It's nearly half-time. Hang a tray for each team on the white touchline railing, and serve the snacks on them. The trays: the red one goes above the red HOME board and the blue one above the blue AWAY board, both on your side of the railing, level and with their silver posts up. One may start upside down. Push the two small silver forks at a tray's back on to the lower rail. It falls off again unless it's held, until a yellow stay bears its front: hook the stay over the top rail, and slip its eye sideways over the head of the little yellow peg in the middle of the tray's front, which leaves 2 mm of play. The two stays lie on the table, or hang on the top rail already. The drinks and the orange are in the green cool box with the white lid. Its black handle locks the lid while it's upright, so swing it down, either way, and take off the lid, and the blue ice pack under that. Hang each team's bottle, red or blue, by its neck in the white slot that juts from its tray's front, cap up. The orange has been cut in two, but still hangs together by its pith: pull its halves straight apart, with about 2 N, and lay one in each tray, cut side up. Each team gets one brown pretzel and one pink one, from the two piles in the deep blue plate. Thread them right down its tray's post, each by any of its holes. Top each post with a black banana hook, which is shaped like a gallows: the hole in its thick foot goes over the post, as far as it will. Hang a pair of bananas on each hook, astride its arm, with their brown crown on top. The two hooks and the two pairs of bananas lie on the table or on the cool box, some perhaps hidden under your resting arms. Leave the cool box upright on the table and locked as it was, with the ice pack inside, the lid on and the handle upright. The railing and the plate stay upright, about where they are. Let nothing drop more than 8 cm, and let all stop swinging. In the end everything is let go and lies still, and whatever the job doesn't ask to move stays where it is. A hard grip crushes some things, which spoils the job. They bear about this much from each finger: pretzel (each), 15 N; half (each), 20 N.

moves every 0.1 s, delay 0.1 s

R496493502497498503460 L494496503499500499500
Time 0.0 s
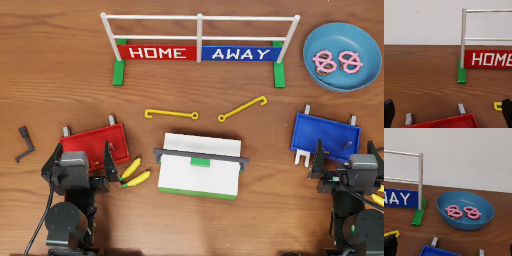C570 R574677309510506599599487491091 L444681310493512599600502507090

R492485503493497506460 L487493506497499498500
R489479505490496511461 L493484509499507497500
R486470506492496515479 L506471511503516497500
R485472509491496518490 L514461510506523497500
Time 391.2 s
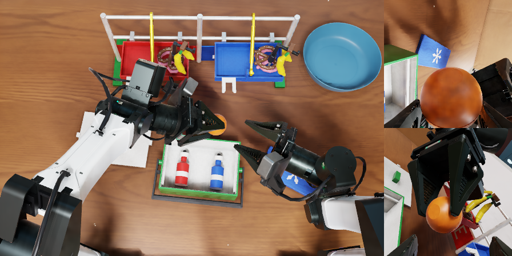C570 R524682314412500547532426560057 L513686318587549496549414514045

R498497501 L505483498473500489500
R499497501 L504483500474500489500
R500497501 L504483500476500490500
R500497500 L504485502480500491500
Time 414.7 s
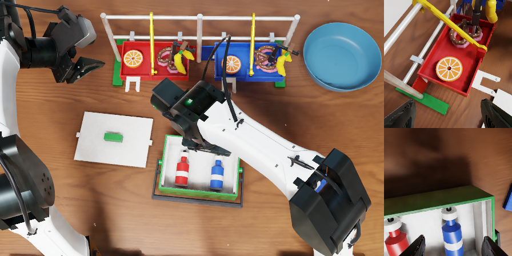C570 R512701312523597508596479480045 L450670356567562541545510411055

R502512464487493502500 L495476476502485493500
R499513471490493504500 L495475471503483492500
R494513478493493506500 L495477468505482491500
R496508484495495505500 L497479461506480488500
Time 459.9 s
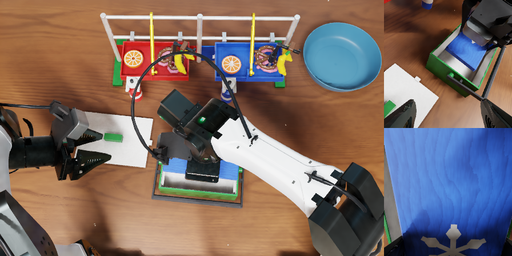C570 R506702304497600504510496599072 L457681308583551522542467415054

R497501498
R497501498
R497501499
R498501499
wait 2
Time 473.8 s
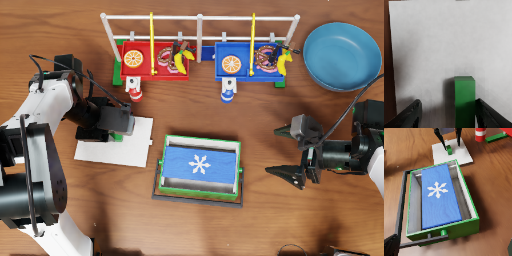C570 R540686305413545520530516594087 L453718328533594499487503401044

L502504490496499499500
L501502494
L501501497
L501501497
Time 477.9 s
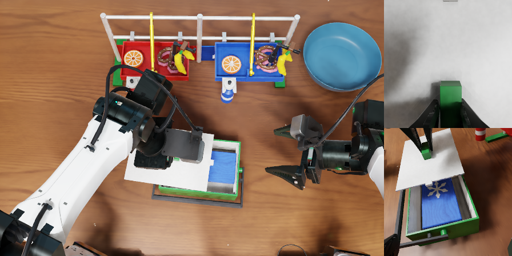C570 R540687305413545520530516594087 L490694306530595499486504401016

L536489503503497494500
L532489504503497494500
L522488507503497495500
L517493508503497496500
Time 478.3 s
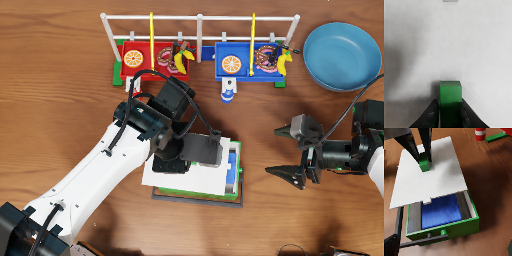C570 R540687305413545520530516594087 L500695304532595498487503401016

L514496509504498496500
L514499508504499496500
L510502505503499497500
L508504503
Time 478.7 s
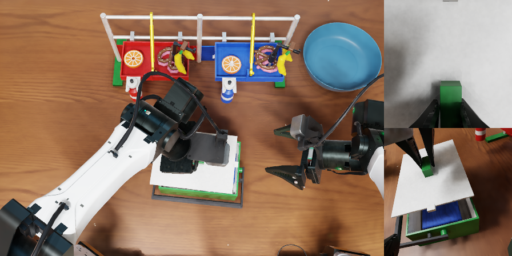C570 R540687305413545520530516594087 L503695305535594501488505401016

L506506501
L507506501
L506506501
L505503502
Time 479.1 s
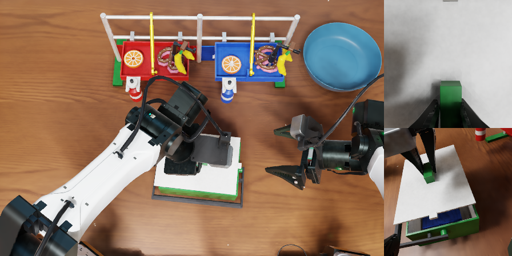C570 R540687305413545520530516594087 L505698304536593501489505401016

L503501503
L502499504
L502499504
L502499504
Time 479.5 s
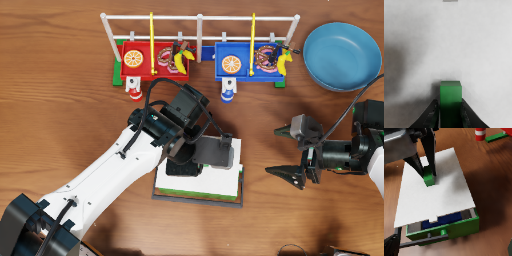C570 R540687305413545520530516594087 L505699304535594501489505401016

L502498504
L501499502
L501499502
hold
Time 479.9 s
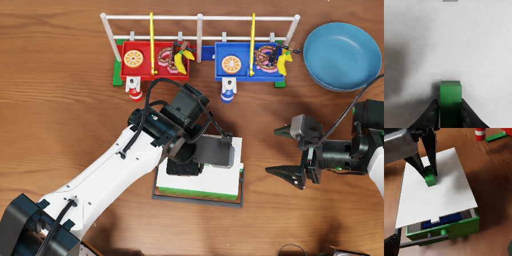C570 R540687305413545520530516594087 L506699305536593502489506401016

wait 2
L500502501499500500500
L501505501
L501508501498500501500
L501509501497500502500
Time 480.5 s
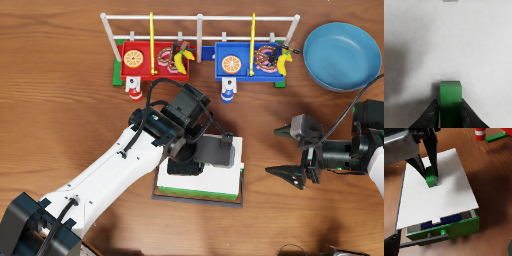C570 R540687305413545520530516594087 L506699305536593502489506401016

L500507500
L501503500
hold
L501498501
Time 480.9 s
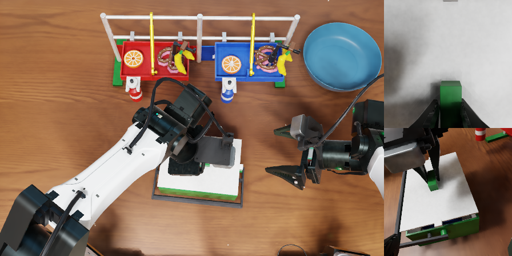C570 R540687305413545520530516594087 L506702305535594499489503401016

L501498501
L501498501
L501498501
L501498501
L501498501
L501498502
L501497502
L501497502
L501497502
L501498502
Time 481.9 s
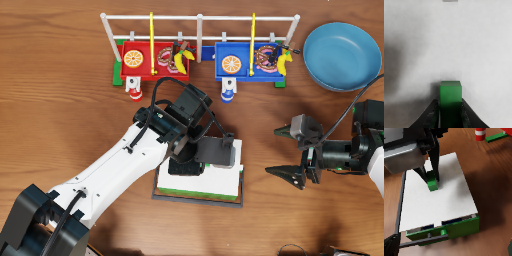C570 R540687305413545520530516594087 L506702305534594499489503401016

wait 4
L500501500
L500503500
L500505500
L500507500499500501500
L500510500
L499512500497500502500
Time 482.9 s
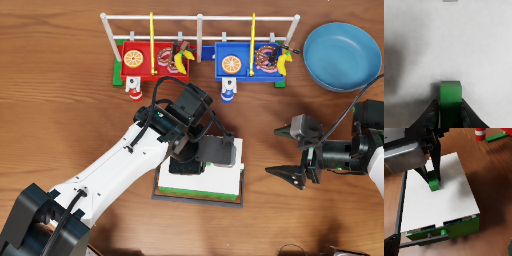C570 R540687305413545520530516594087 L507702305534594499489503401016

L500509500
L500506500
L500502501
hold
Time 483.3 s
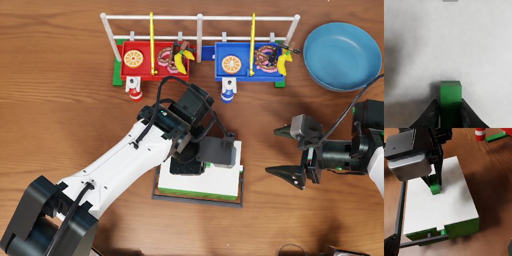C570 R540687305413545520530516594087 L506704305533594497489500401016

hold
L500501501501500500530
L500501500500500500530
L500501500500500500516
hold
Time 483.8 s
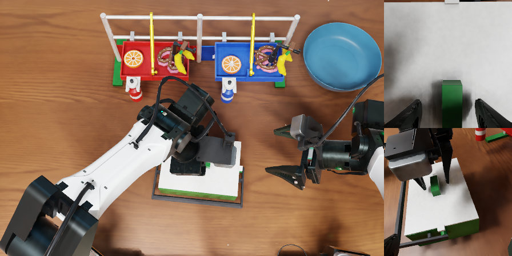C570 R540687305413545520530516594087 L507704305533594497489501401045

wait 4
L494488501
L489475502500499500500
L491472498503499501500
L494475496506500501500
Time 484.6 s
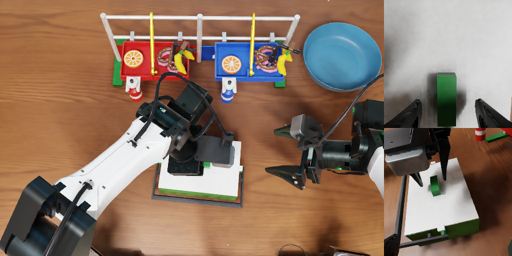C570 R540687305413545520530516594087 L505702304531595495490498401045

L495481492506500503500
L495486492505500504500
L496489492504499504500
L495490493504499504500
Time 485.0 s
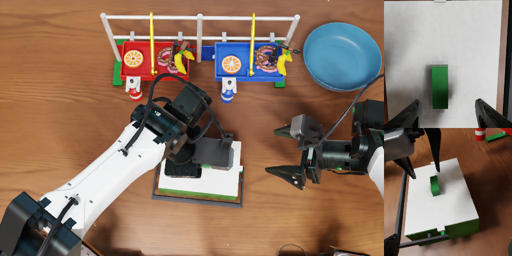C570 R540687305413545520530516594087 L504697302530595498489501401045

L494490492504499504500
L494490492504499505500
L494492493504499504500
L495493496503499503500
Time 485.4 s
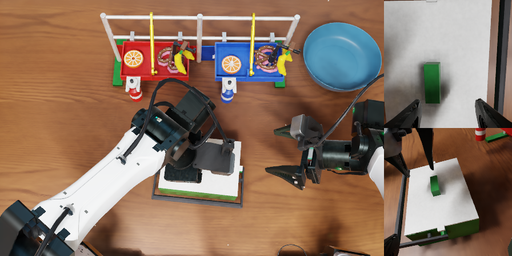C570 R540687305413545520530516594087 L503696300527596499488503401045

L495495498503498502500
L495495498502499502500
L496495498502499502500
L496495498
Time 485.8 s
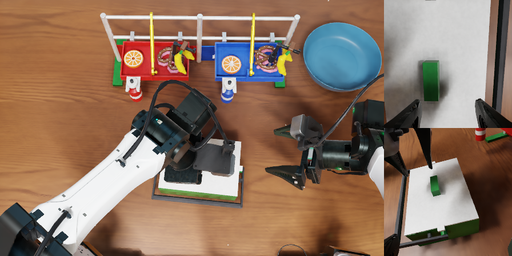C570 R540687305413545520530516594087 L503695300526597500489503401045

L498496499
L498498500
hold
hold
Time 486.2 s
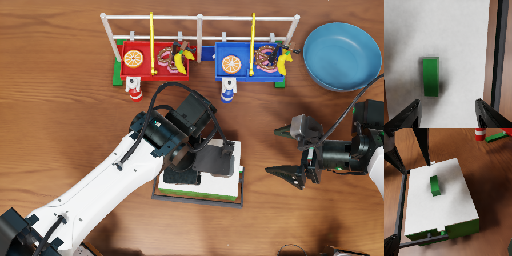C570 R540687305413545520530516594087 L502694300525597502490505401045

L499497485503502502494
L499495470506504505494
L490500463510502509488
L478509467512497514488
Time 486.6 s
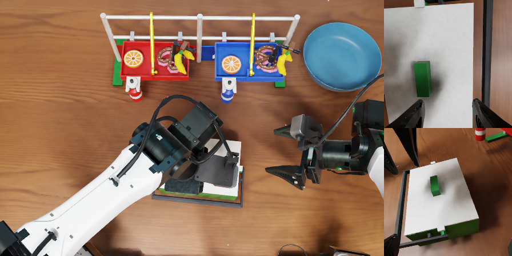C570 R540687305413545520530516594087 L503691294524597507485510402038

L471518476515492515488
L469521483518490514490
L470523491520490510494
L474522497521490507500
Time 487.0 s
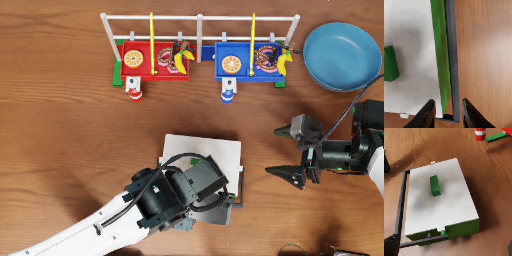C570 R540687305413545520530516594087 L497695282513597521483523404021

L480517502516491505500
L483516505514492503500
L486517507513493501500
L486518504511495501500
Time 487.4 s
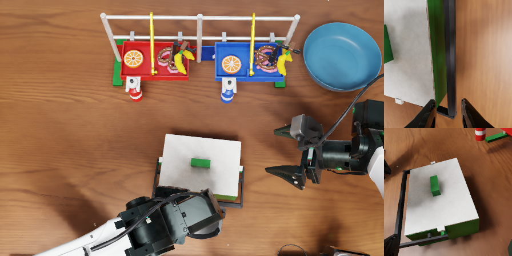C570 R540687305413545520530516594087 L493699281510592538488539409021

L488516505508496501500
L491514506505497501500
L493514507503498501500
L493514506502498501500
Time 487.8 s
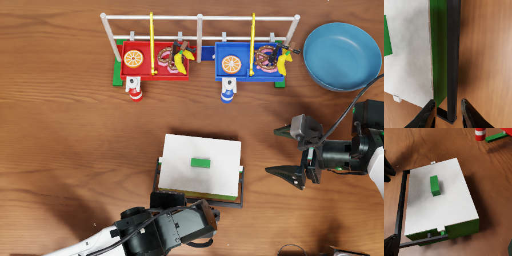C570 R540687305413545520530516594087 L491702282511588545492546412021

L492515506
L492513506502499502500
L492511504501499503500
L492509502501500503500
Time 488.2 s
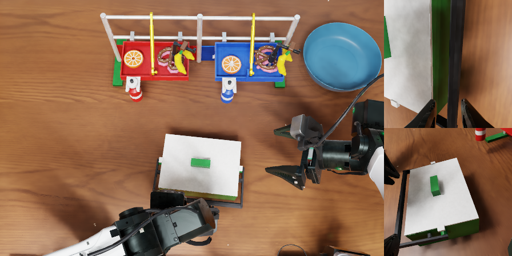C570 R540687305413545520530516594087 L492704284513587547494548412021

L492508503501499503500
L492508503501499503500
L493508502500499503500
L494506501500500503500
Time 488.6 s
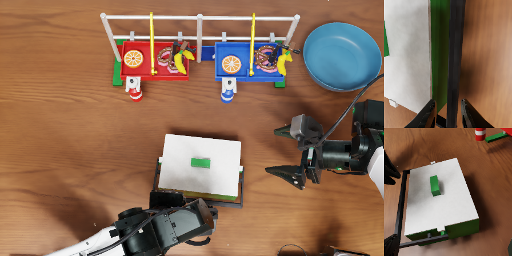C570 R540687305413545520530516594087 L491705284512587547494548413021

L496504501
L498503501
L499502501
hold
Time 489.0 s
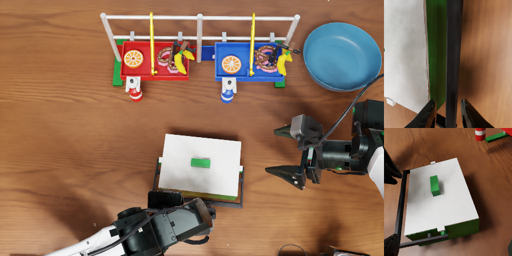C570 R540687305413545520530516594087 L490706284511587548493548413021

hold
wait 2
L500502500
L500503501499500501500
L500504502499500502500
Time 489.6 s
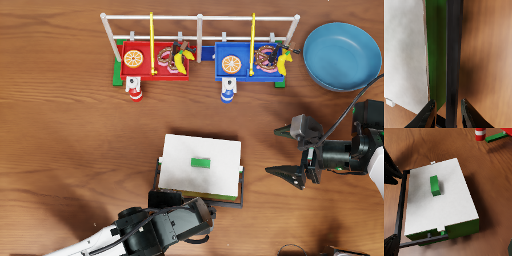C570 R540687305413545520530516594087 L490707284510587548493548413021

L500505502499500503500
L501505503
L502505503499500502500
L502505503
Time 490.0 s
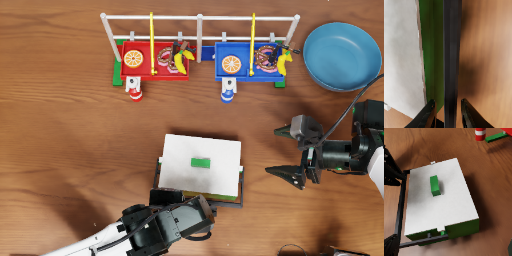C570 R540687305413545520530516594087 L489709286507588547492547412021

L501505503499500502500
L502504503
L501504502499501501500
L501502501
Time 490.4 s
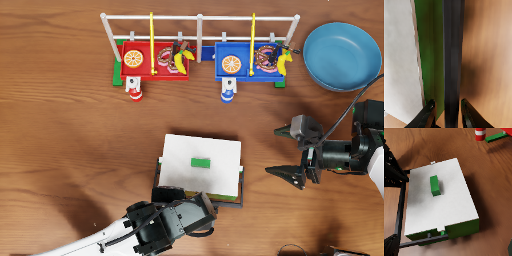C570 R540687305413545520530516594087 L490711287506588546491547412021

hold
hold
hold
hold
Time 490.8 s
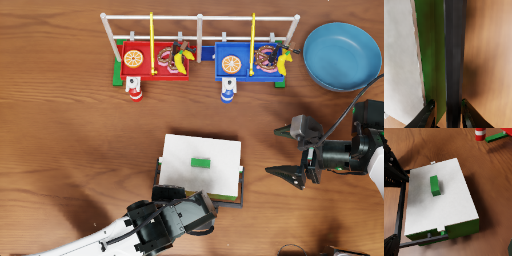C570 R540687305413545520530516594087 L490711287505589546490547412021

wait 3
L501501498499500500494
L502501497499501500494
L501498498500500500493
L501494500500500500495
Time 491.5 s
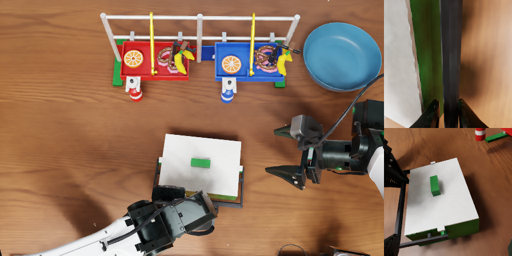C570 R540687305413545520530516594087 L490711287505589545490546412014

L500491501
L501487502
L503482504
L505478506
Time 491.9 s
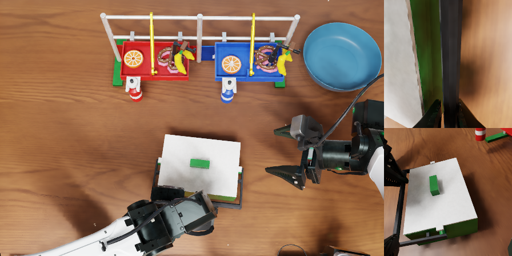C570 R540687305413545520530516594087 L489711286504589544490545411012

L507473509502500497500
L508470512503500497500
L508468515501500497500
L509466518500500497500
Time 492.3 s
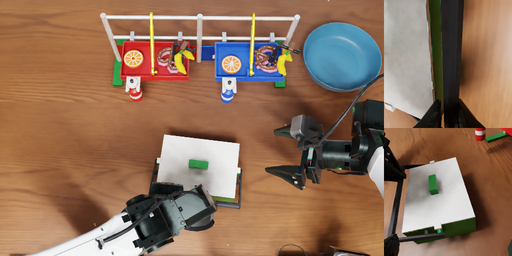C570 R540687305413545520530516594087 L488707287502591542489542410012

L510466522499500497500
L510468525498501497500
L510469528498501497500
L511469530498501497500
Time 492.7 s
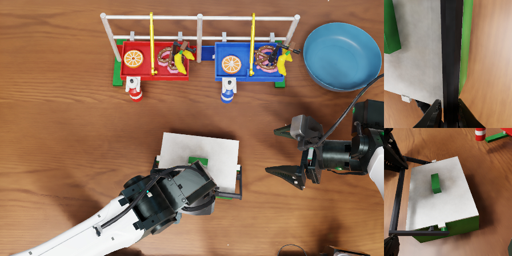C570 R540687305413545520530516594087 L488701291501594535490535407012

L511472529499502497500
L511474528500502497500
L510477523501502497500
L510479521502501497500
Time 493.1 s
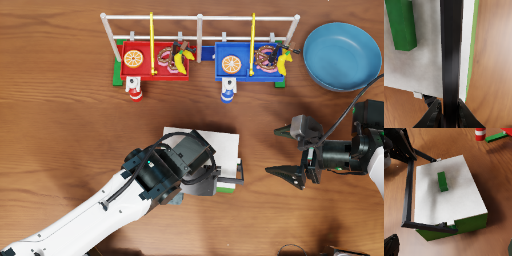C570 R540687305413545520530516594087 L489697298501596528490528405012

L509480520502501497500
L509481520502500497500
L508482518503500497500
L508483517503500497500
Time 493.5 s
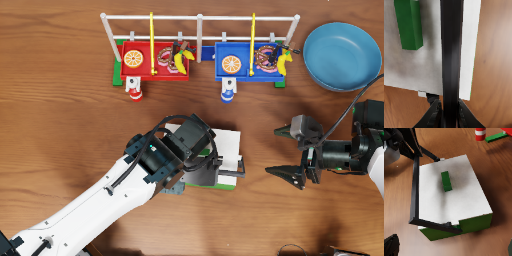C570 R540687305413545520530516594087 L490696301501597525489525404012

L507484517503500497500
L508484518503500498500
L507485515503500498500
L506486512504500498500
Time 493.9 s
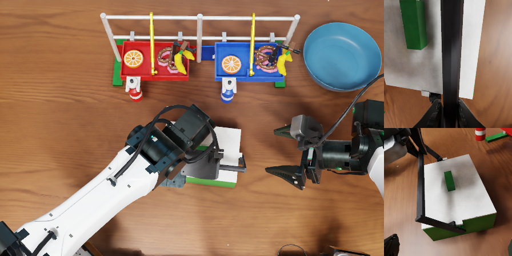C570 R540687305413545520530516594087 L491695304501597523489523403012

L506487510504500497500
L505487510504500497500
L505487510504499498500
L505487509504499498500
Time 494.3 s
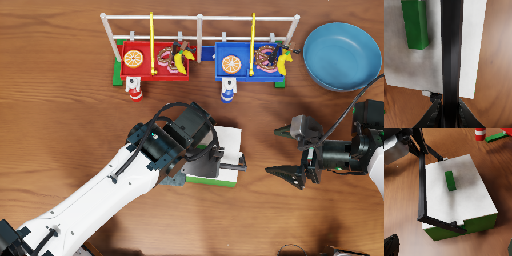C570 R540687305413545520530516594087 L491695305501597523489523403012

L505487508504499498500
L503490506503499498500
L501494504
L500497502
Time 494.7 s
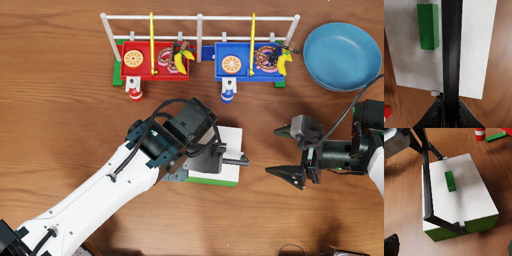C570 R540687305413545520530516594087 L492693306503597525489525404012

L500498500
hold
hold
hold
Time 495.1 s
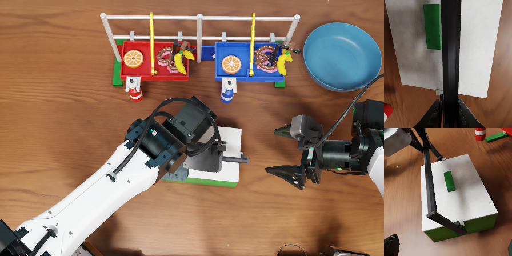C570 R540687305413545520530516594087 L492692307503597526490526404012

hold
hold
hold
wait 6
L500499499498501500500
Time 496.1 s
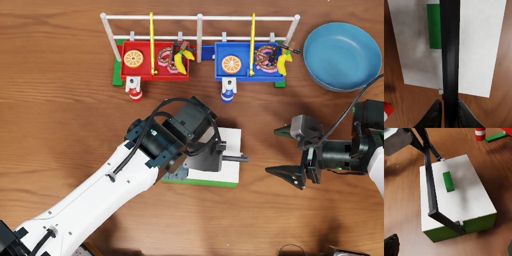C570 R540687305413545520530516594087 L492692307503596526490526404012

L500499499496501501500
L501499499494501501500
L501501500492501501500
L502506499488501501500
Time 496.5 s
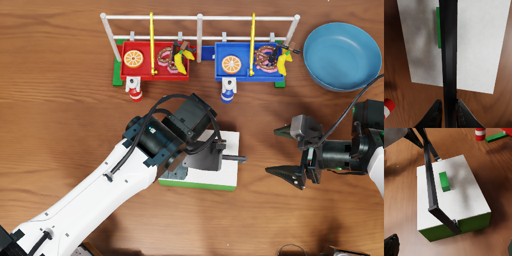C570 R540687305413545520530516594087 L492689307503597525490526404011

L500513496484501502500
L501514495483501502500
L502513495483501502500
L503512495484501501500
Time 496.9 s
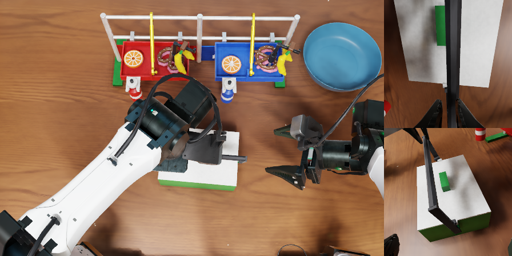C570 R540687305413545520530516594088 L491688307501599515490515402011

L503513495485501501500
L502513495486501501500
L502513495487501501500
L502513496490501500500
